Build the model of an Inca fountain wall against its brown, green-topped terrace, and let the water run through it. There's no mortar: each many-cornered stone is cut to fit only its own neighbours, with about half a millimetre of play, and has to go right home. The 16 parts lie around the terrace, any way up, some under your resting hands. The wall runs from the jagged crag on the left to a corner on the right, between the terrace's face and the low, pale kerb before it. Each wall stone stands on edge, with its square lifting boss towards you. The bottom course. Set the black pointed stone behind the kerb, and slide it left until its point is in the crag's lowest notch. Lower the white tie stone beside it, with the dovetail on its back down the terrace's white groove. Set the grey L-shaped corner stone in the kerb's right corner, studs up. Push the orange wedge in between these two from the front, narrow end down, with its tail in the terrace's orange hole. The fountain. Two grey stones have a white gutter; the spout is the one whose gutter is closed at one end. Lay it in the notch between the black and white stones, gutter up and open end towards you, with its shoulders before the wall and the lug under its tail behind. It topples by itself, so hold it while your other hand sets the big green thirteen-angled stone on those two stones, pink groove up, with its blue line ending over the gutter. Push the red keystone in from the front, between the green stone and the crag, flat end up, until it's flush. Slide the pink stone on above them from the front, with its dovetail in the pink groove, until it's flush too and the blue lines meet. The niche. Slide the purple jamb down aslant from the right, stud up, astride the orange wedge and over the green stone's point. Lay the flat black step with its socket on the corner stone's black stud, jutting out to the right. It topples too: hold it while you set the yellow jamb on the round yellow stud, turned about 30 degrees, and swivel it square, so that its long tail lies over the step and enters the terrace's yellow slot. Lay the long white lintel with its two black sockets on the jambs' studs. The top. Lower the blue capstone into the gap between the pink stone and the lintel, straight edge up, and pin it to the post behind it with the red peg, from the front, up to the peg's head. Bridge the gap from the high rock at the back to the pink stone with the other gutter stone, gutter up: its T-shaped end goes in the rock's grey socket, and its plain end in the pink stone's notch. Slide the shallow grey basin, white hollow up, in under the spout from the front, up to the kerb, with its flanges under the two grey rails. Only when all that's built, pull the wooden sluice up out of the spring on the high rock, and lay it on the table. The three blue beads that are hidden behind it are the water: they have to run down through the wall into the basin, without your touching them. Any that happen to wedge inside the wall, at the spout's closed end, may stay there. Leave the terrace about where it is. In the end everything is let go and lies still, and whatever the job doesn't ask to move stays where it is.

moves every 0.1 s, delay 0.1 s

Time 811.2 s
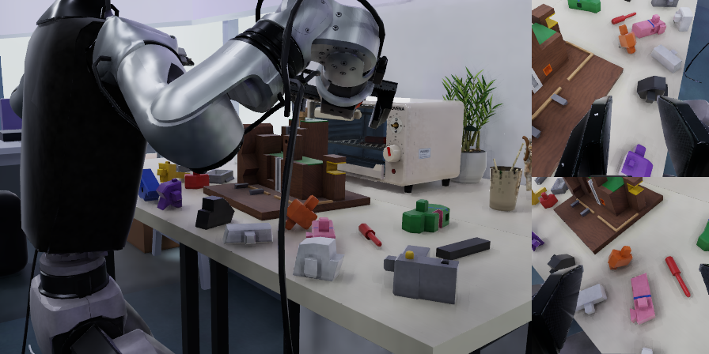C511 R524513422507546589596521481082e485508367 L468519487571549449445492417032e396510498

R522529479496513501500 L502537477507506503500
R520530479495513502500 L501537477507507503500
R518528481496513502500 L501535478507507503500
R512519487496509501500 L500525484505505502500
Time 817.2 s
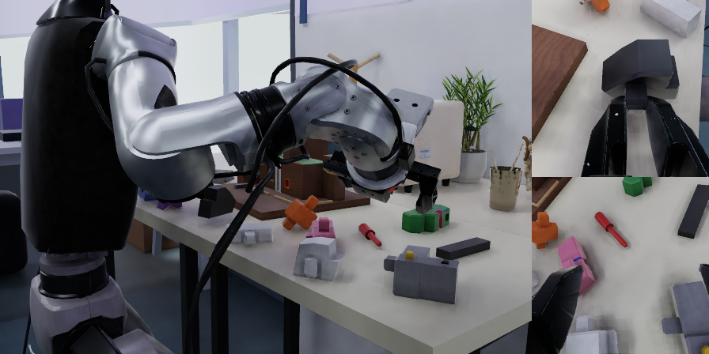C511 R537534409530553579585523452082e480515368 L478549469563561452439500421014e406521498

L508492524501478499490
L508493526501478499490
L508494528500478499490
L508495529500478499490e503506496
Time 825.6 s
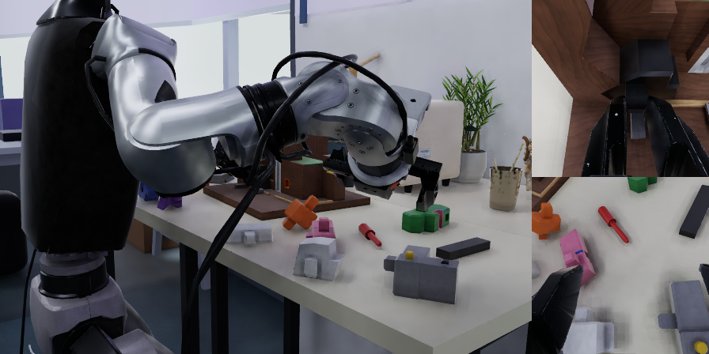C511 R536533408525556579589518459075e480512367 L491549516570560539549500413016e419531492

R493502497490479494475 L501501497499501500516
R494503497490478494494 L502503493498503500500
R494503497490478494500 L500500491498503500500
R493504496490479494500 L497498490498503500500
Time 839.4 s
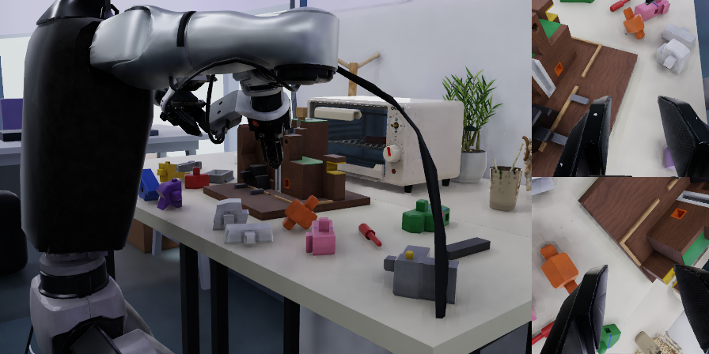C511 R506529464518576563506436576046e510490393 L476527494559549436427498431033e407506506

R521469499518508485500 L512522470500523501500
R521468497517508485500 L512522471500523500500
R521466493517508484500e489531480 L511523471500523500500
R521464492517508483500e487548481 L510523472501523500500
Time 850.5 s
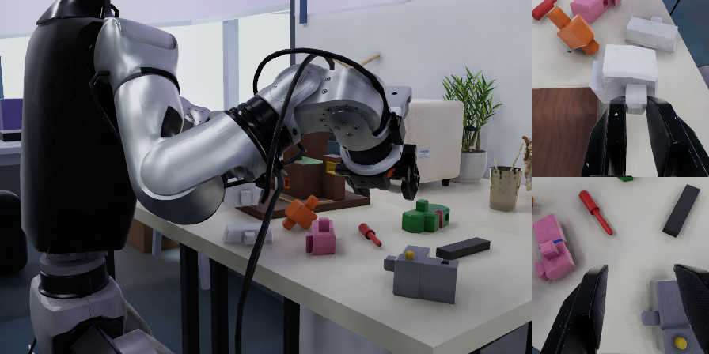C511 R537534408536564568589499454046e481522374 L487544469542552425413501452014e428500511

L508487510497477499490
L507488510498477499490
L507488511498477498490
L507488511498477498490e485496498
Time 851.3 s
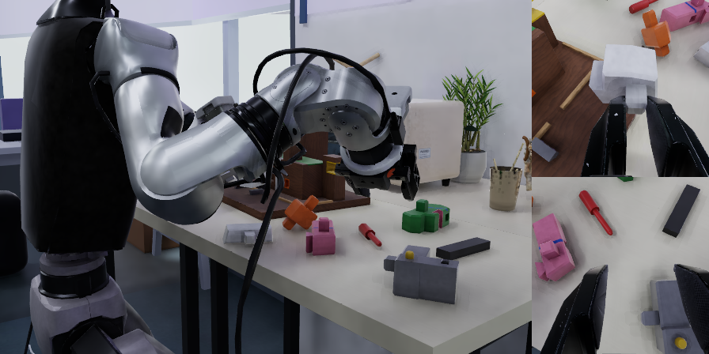C511 R537534408536564568589499454046e481522374 L491538479576551459452502412014e417494511

L506490514498477499490
L506490514498477499490
L505491514499477499490
L504492515499477499490
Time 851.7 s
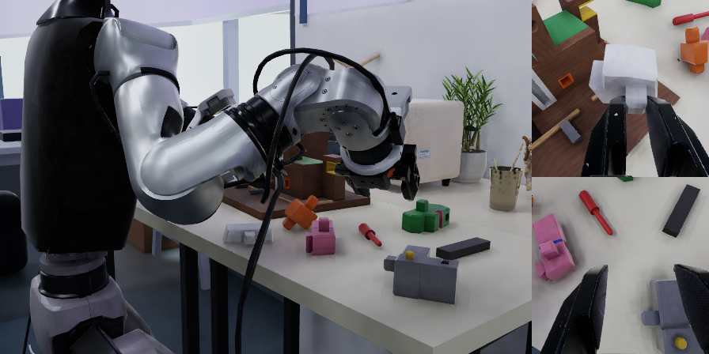C511 R537534408536564568589499454046e481522374 L493536485585550481478501402014e417493511

L505491514499477499490
L505491513499477499490
L505492513499477499490
L504493513499476499490
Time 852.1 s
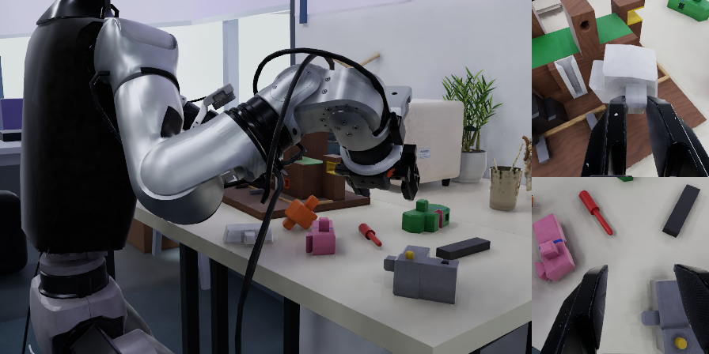C511 R537534408536564568589499454046e481522374 L495533491586550509509502400014e420496511

L504493513499476499490
L503493513499476499490
L503494514499476499490e520522497
L503495513499482499490e515518497
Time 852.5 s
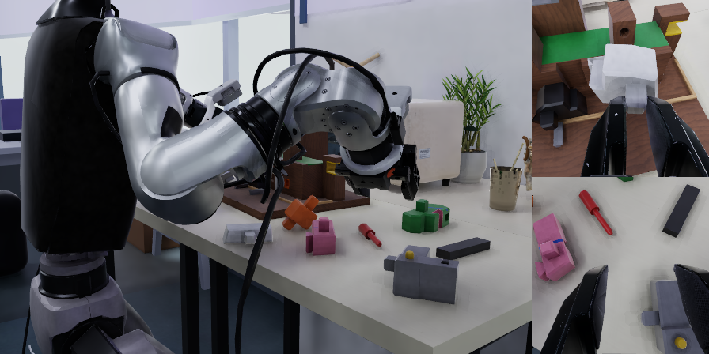C511 R537534408536564568589499454046e481522374 L496532494582550529533501406014e425500511

L504495513500487499490
L504495513501491499490
L505497509500493499490
L504497509500493499490
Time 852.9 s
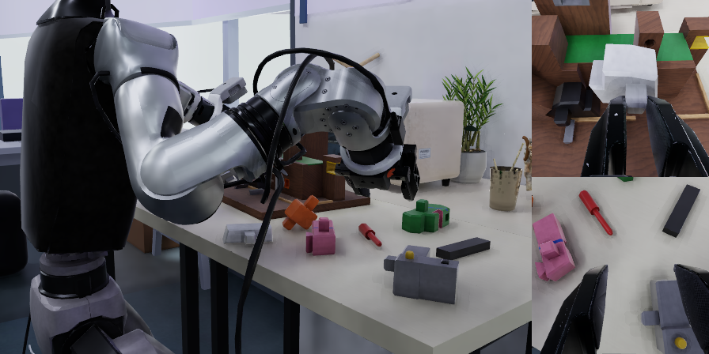C511 R537534408536564568589499454046e481522374 L497531498576550541547501412014e429504511

L504497508500494499490
L504497505500496499490
L503497503
L502497500
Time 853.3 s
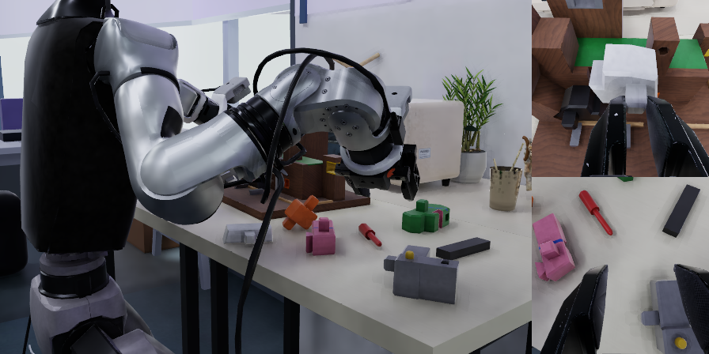C511 R537534408536564568589499454046e481522374 L498531500574550545552502414014e430505510

L502497500
L502497499
L502497499
L501497500
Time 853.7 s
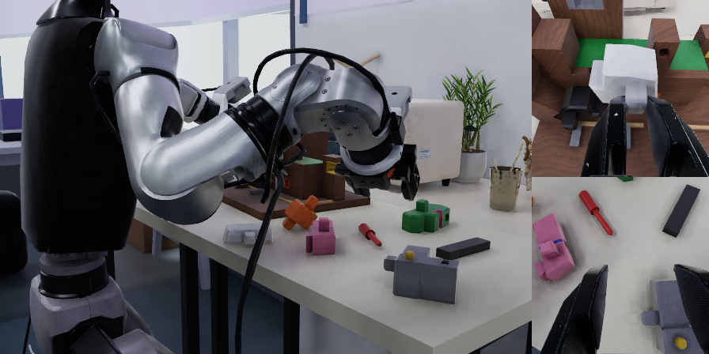C511 R537534408536564568589499454046e481522374 L498531500573550546552502415014e431505510

L501498500
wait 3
L502501500
L503503500499501499490
L504504502
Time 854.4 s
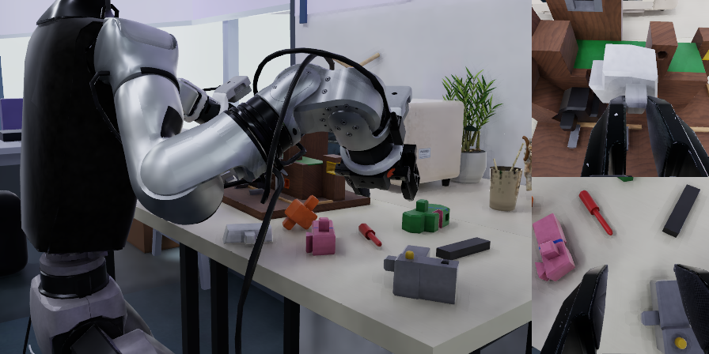C511 R537534408536564568589499454046e481522374 L498530500574550546552501415014e431505510

L503505503
L501506503
L500507501
L500508500
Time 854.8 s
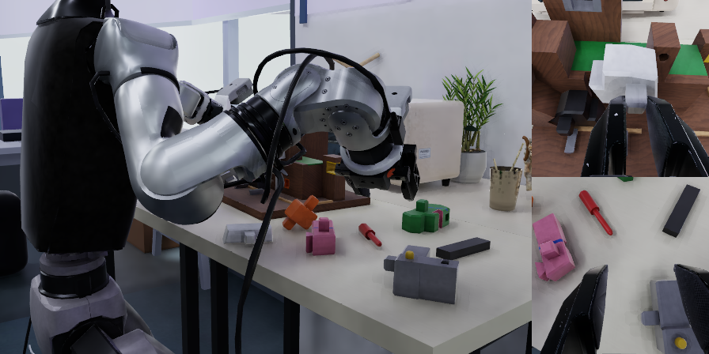C511 R537534408536564568589499454046e481522374 L499532500574549545552500415014e431506510

L500508500
L499507500
L500500500
L500500500500500500490
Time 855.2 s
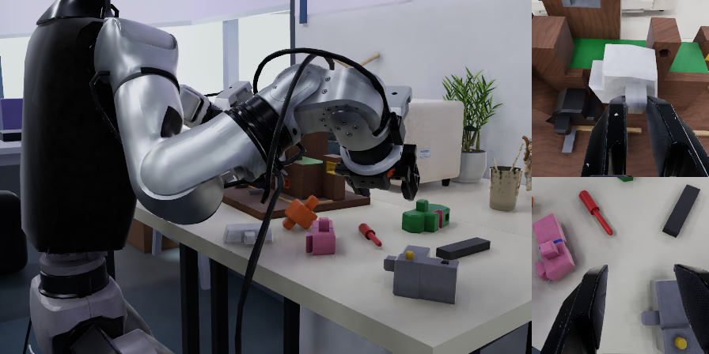C511 R537534408536564568589499454046e481522374 L499533500575548545552500414014e431507510

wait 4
L499501501
L499500501
L499500502
L498500502
L498499502500500501490
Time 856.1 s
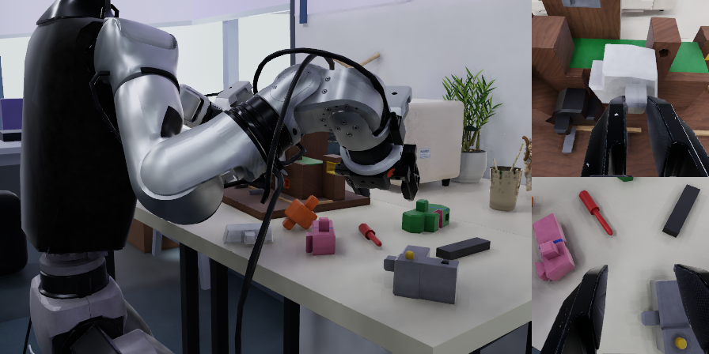C511 R537534408536564568589499454046e481522374 L499533500575549545552500414014e431507510

L498501502
L498504501
L499505500
L500505500
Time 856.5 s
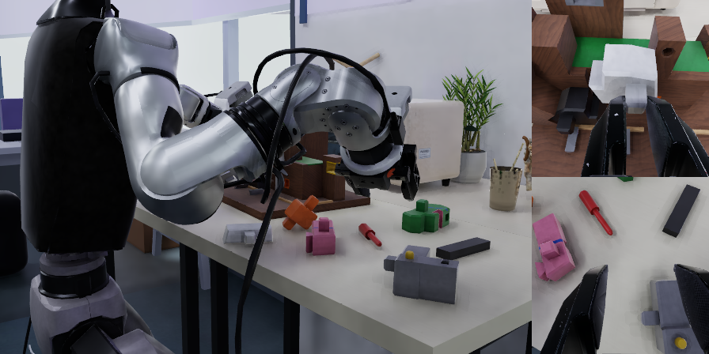C511 R537534408536564568589498454046e481522374 L499533501574549545552500415014e430507510

L500505499
L500506499
L499507500
L499507500
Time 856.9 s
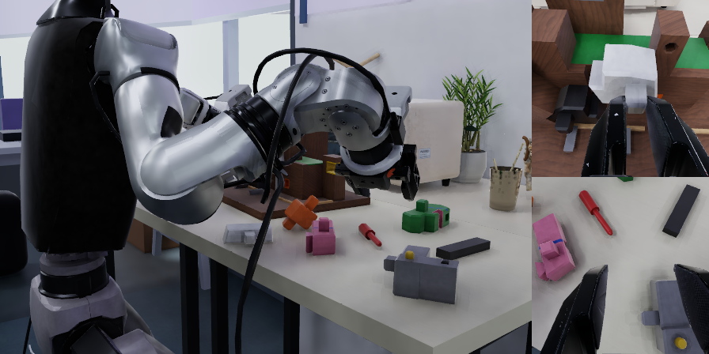C511 R537534408536564568589498454046e481522374 L499534501575549545552499414014e430507510

L499507500
L499507500
L499507500
L498507500
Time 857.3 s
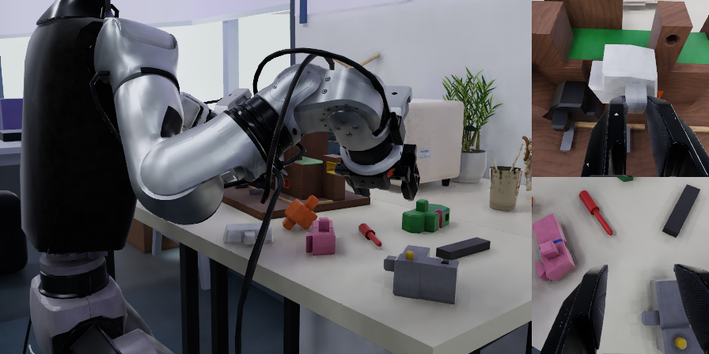C511 R537534408536564568589498454046e481522374 L499536501575549545552499414014e429508509

L498508500
L498509500
L499509500
L499509501
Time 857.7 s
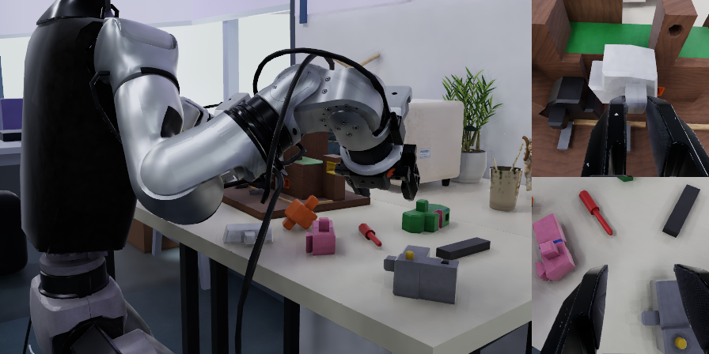C511 R537534408536564568589498454046e481522374 L499538501575549545552499414014e429510509

L499509500
L498509500
L498509500
L499508500
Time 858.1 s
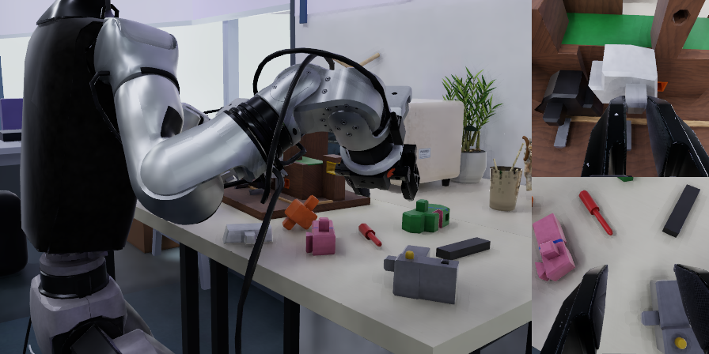C511 R537534408536564568589498454046e481522374 L499540501575549545552499414014e429511508

L499509500
L499509501
L499509501
L499508500
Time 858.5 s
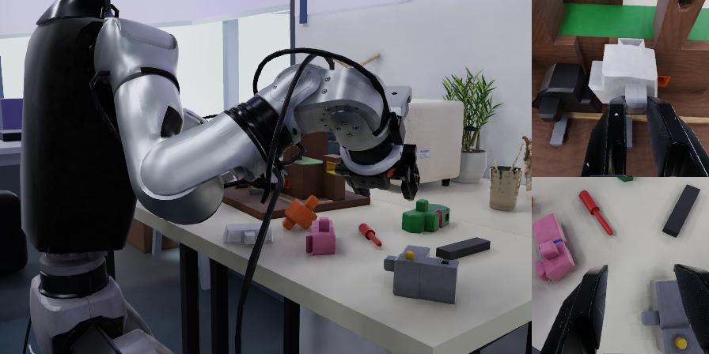C511 R537534408536564568589498454046e481522374 L499543501575549545552499414014e429512508

L499508500
L499508500
L499508500
L499508500
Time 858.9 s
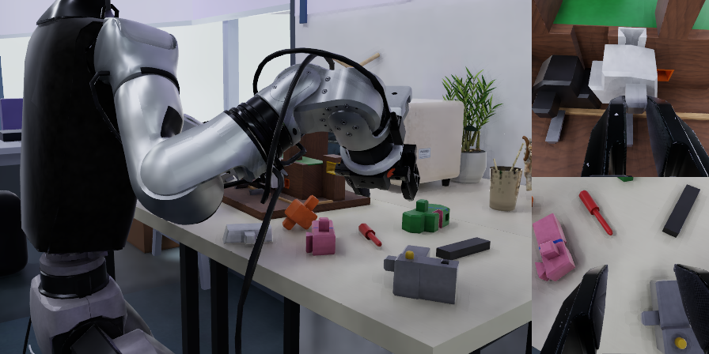C511 R537534408536564568589498454046e481522374 L499545501575549545552499414014e429513507

L499508500
L499508500
L499508500501500502490
L499508500
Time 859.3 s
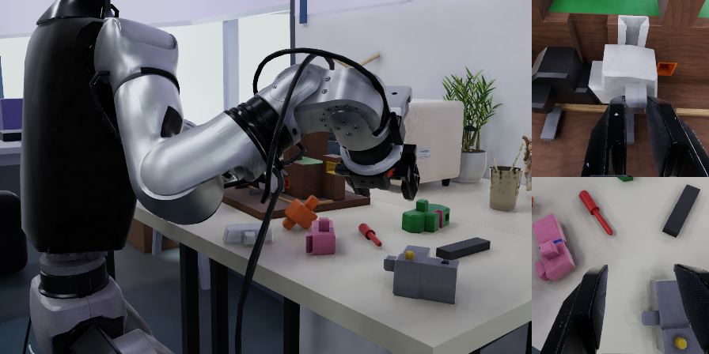C511 R537534408536564568589498454046e481522374 L499547501575549545552499414014e429515507

L499505500
L499503500
L499503500
L499503500
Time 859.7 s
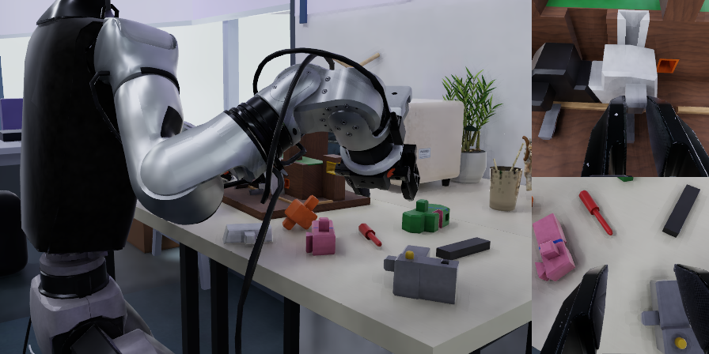C511 R537534408536564568589498454046e481522373 L499548501574549545552500414014e429515506

L499503500
L499503500
L499503500
L499503499
L500500500500500500490
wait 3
R501499502495495496500
R501497503489491493500 L500499501
R501496506485487491483 L500499501500500500521
R501497508484486490483 L500500501500500500521
R501497509484485490490e508481492 L500500500500500500516
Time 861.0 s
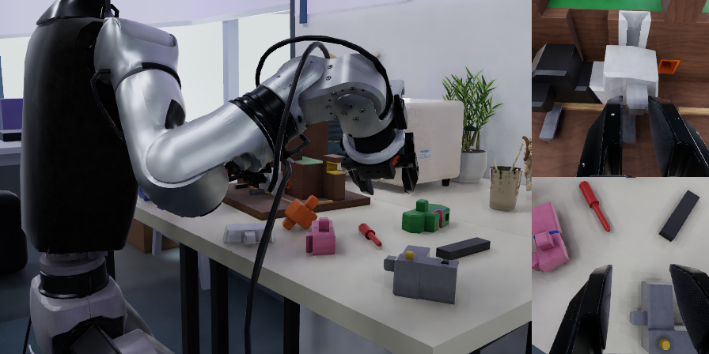C511 R538533410535569564593486465036e483519372 L499548501574549546552500415024e429515506

R501497510484485490500e508479492
R501497511485485491500 L497498497
R500499512486485491500 L494497495
R501500510485486491500 L483490488
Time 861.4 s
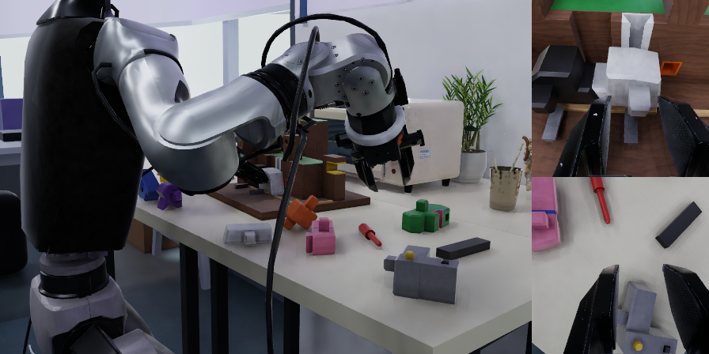C511 R538531413532577555595471486031e485512370 L499548501574549546552500415033e428515507

R501500508485486491500 L474485483
R501500505490491494500 L478486484
R501500503492492494500 L486479492
R501500503491492494500 L491471502
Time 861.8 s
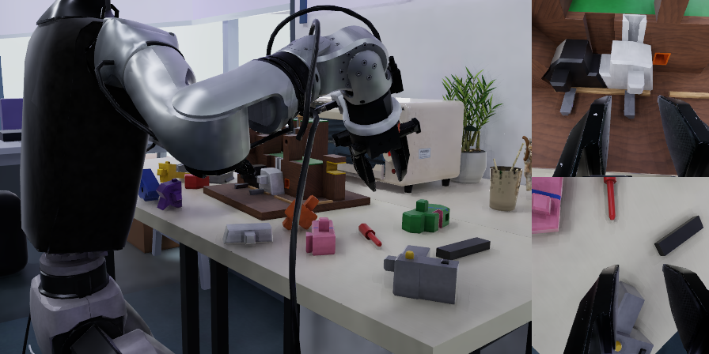C511 R537532415530583547593463506031e488508370 L492542498575548546552500415033e425512508

R502499503489491493500e505486499 L491464507
R502500502489491493500 L495467512
R501501502490491494500 L497470518498501502500
R500503502491491495500 L500472523498501502500
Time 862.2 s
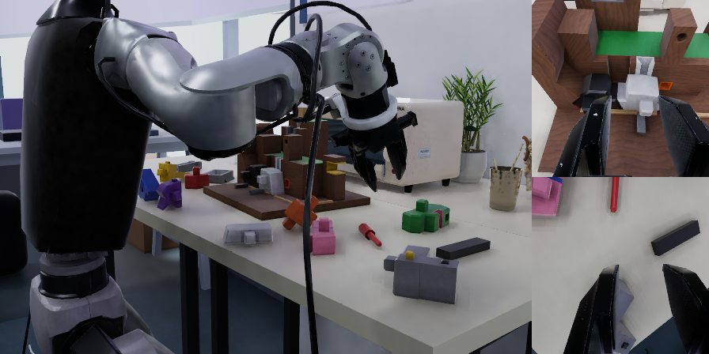C511 R537532416531586540588458521031e490504369 L491530502575546547553501415033e422502511

R501501501494494496500 L500483514497501502500e488481500
R501501500493494495500 L500487518497500502500e487484498
R502500499492493495500 L500485525
R502501498490491494500 L498478536
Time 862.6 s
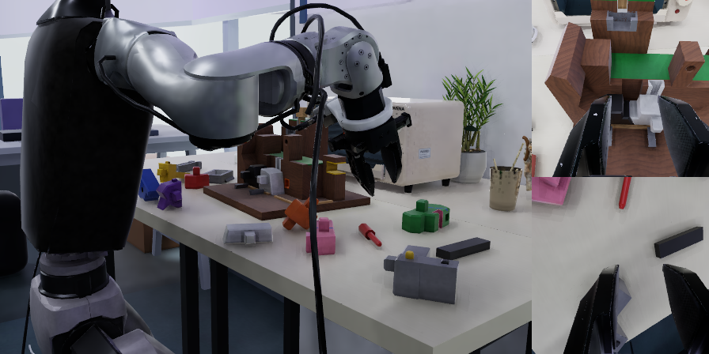C511 R537533417531588535584457533031e490502369 L491522509575548545551501414033e417493511

R502501499493494496500 L499486524
R502501498493494496500 L496489525
R501502497492493495500 L494490530
R501502496490492494500 L490484540
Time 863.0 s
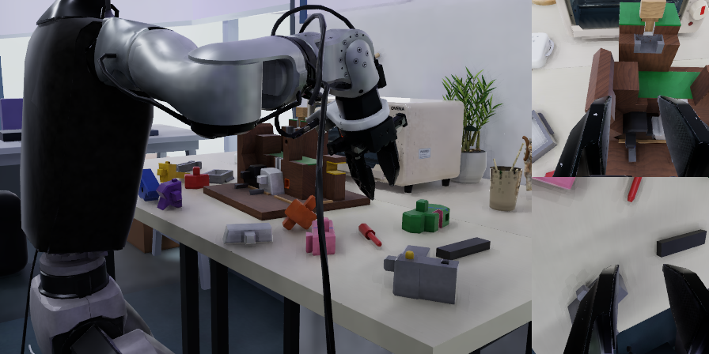C511 R536534416532591528578458547031e491500369 L489519520574550545551501414033e411487509

R501501497493495496500 L496481528
R501501496492494496500 L491483527501500497500
R501503494491493496500 L484491529
R501504493489491495500 L478497537
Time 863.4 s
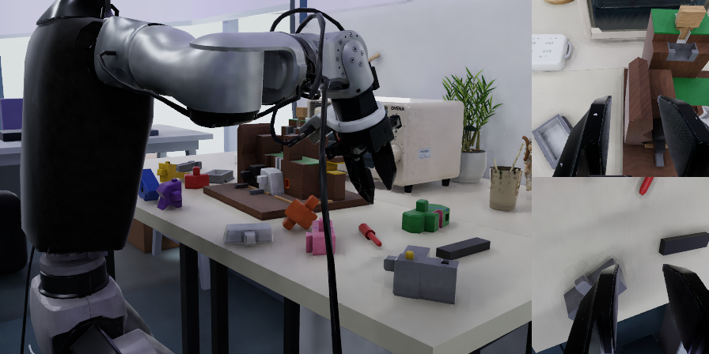C511 R535536415533592521572461558031e491498369 L483520530571555544552501415033e407488507

R501502495493494497500 L494482525503501493500
R501502494493494497500 L492487521504500493500
R501503492491494497500 L480506519503500498500
R501503489489492496500 L470518522
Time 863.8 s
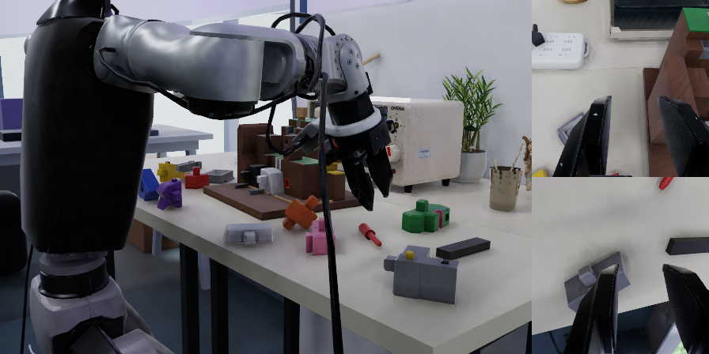C511 R534537413533593515566465567031e491496369 L479518536575550543551498414033e402488505

R502501493492495497500 L480508517503499500500
R501501492492495497500 L484513512503500500500
R502500492492495497500 L486521508
R501502489491494498500 L484527507
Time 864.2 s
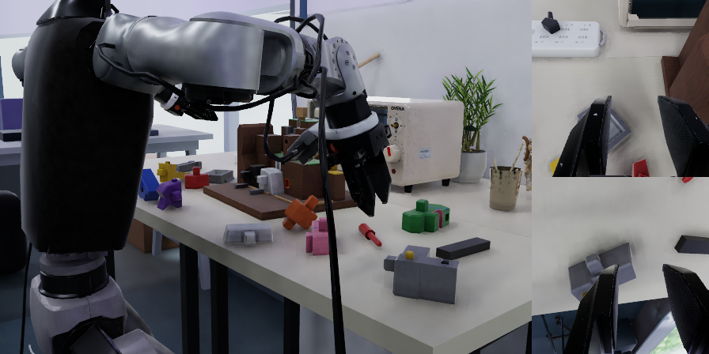C511 R534539410534594508560472575031e491494369 L472524541575549544552498414033e397495502

R503500492493495497500 L486524506
R504498494495497497500 L490517504
R503499491493496497500 L494510503
R502501488490495498500 L496505502
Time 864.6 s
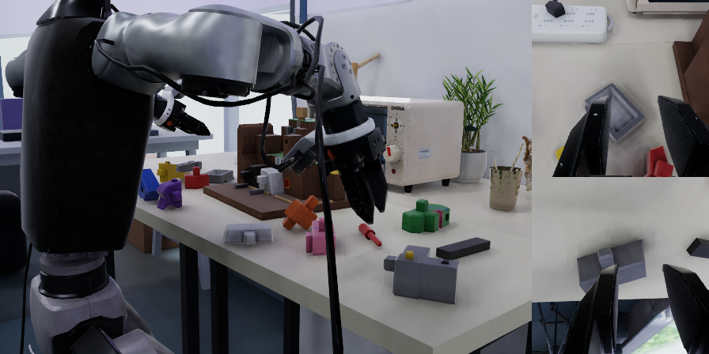C511 R533540407535594502554478581031e490492369 L469531542575548545552499415033e395499500

R502501488490494498500 L497503502
R503499491492495498500 L498501501
R501501490492496500500 L497502501
R503499491491496499500 L497502501
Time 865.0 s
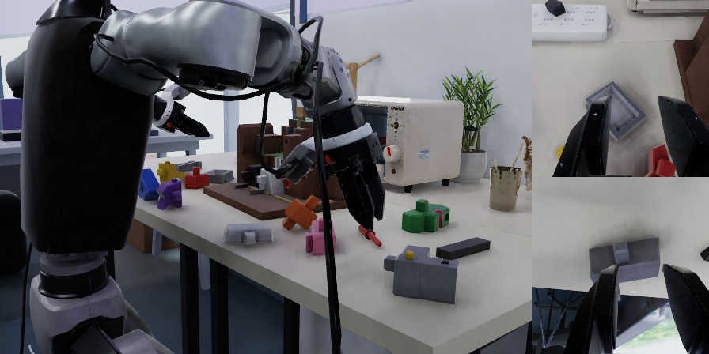C511 R532541404535594494547488587031e490491369 L468531543575548545552499415033e395499500

R503500490490496499500 L498501501
R502502489489496500500
R502502493493498500500
R502501495497500500500
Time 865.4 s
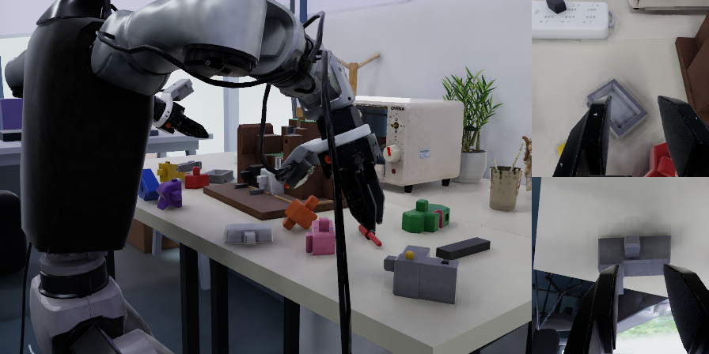C511 R532541402535592486541498591031e491488370 L468532543575549545552499415033e395499500

R502501497
R503499498
R505497500
R505497500
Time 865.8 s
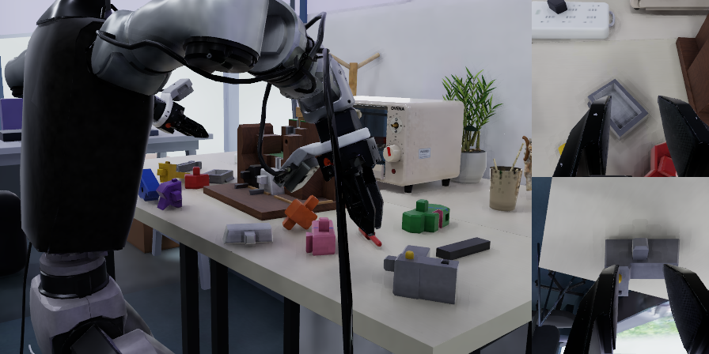C511 R531542401534593484541501591031e492487370 L468532543574549545552499415033e395499500

R503498500
R502499501
hold
hold
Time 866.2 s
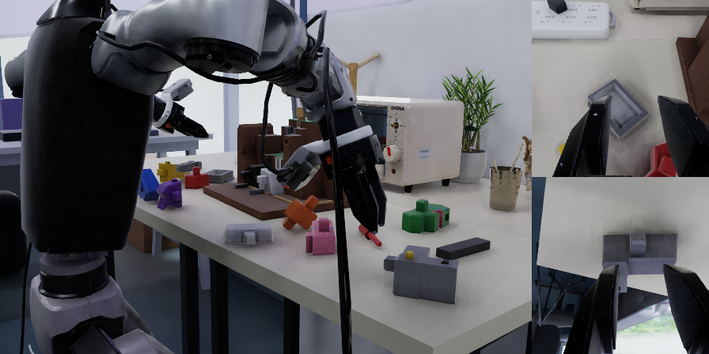C511 R532541401536592485542499591031e492487370 L468532543574549545552499415033e395499500

R499501498
hold
hold
hold
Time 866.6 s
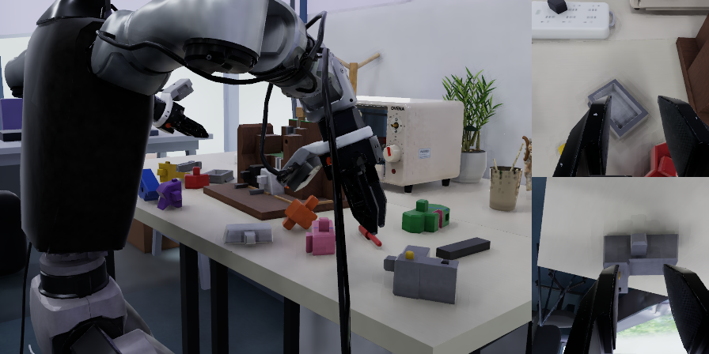C511 R532542401535592484542499591031e492487370 L468532543574549546552499415033e395499500

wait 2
R503509500
R505517500
R503521496499500502500
R500524492497500503500
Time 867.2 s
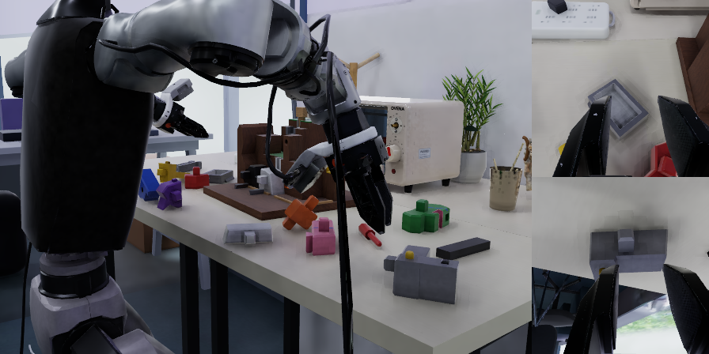C511 R534543402538592487541496591031e493488371 L468532543574549546552499415033e395499500

R501519492497499502500
R502515496
R502512495
R501507498
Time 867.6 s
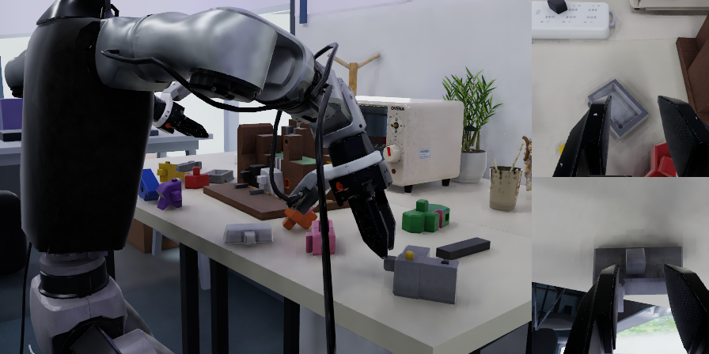C511 R535549401536592485541498591031e493493371 L468532543574549546552499415033e395499500

R501507498
R501507498
R502509498
R501507498
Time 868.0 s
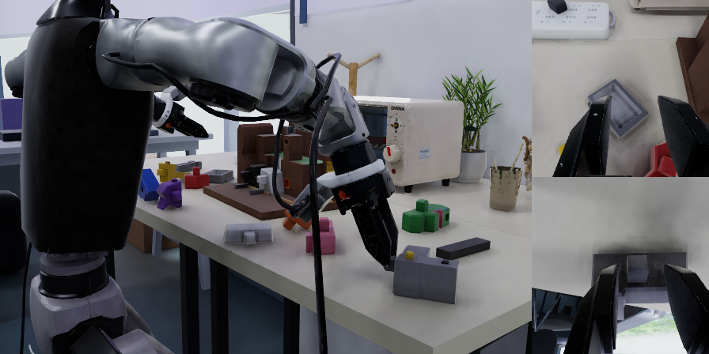C511 R536551400536592485541499591031e493495371 L468532543574549546552499415033e395499500

R500506499
R499503499
R499502500
hold
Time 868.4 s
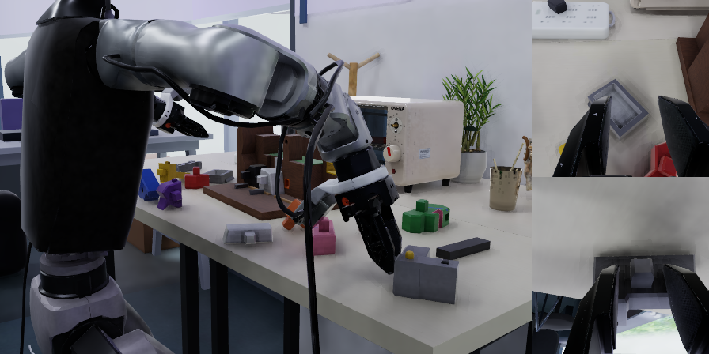C511 R537553399536592484542499591031e494497371 L468532543574549546552499415033e395499500

hold
R499502500500500501475
R499501500500500501475
R499501500500500501487
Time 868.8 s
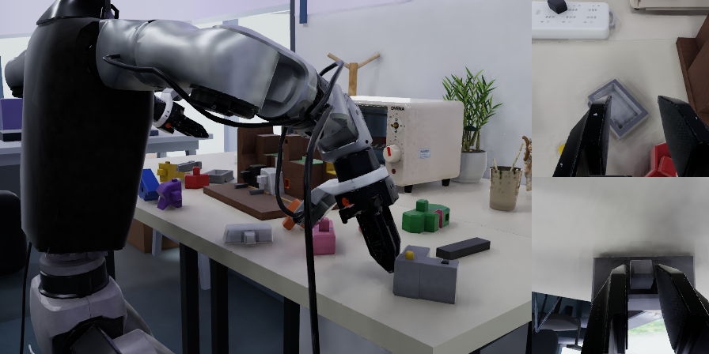C511 R537553399536592484542499591016e494497371 L468532543574549546552499415033e395499500

R499501500500500500493
R499501500500500500492
R499500500500500500492
hold
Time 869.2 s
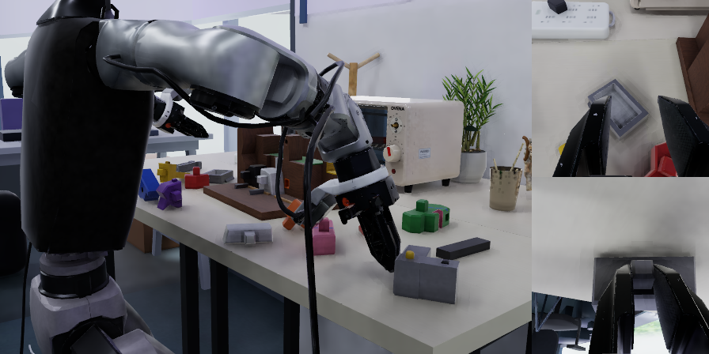C511 R537553399536592484542499591014e494497371 L468532543574549546552499415033e395499500

hold
hold
hold
R500494500
R500488499
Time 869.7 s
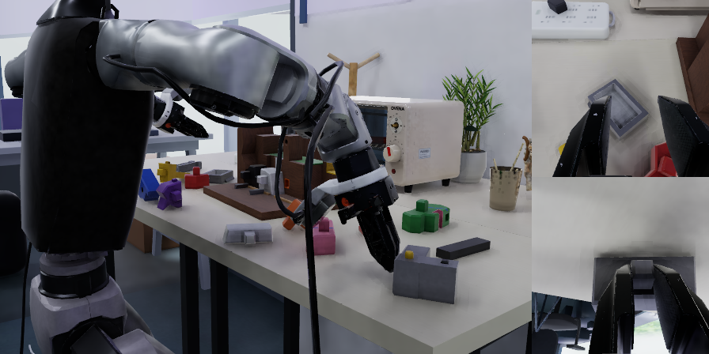C511 R536553399535592484541500591014e494496371 L468532543574549546552499415033e395499500

R496470510
R495453521502501499490
R488453536508500503490
R483460542513499507490
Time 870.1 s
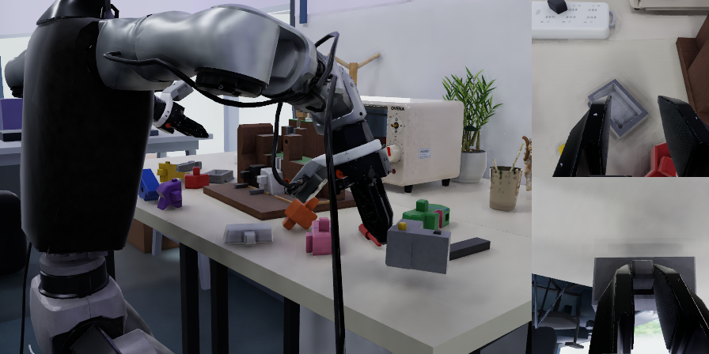C511 R534543404535593485541499591014e494492372 L468532543574549546552499415033e395499500

R480474543514496509490e510501509
R481482539512494509490e512502511
R480489535508494509490
R480493535506492508490
